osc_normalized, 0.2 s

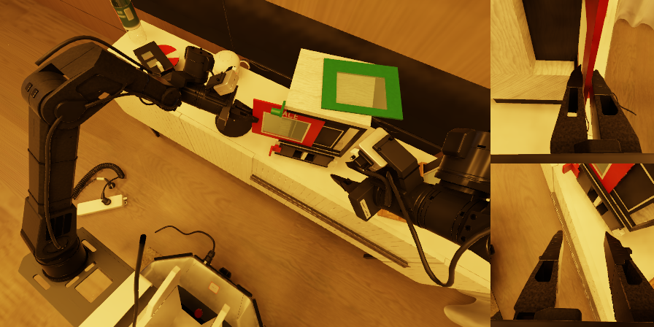R 404 -111 525, 30 62 -73, 94 -33 11, 32. L 465 120 439, 27 -94 -21, -96 -27 1, 4. Camera 183 -33 919, 32 21 -92, 54 -84 0

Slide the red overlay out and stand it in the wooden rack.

[-0.057, 0.152, -0.004, 0.002, -0.015, 0.119, 0.37, -0.045, 0.160, -0.001, 0.000, 0.000, 0.000, 1.00]
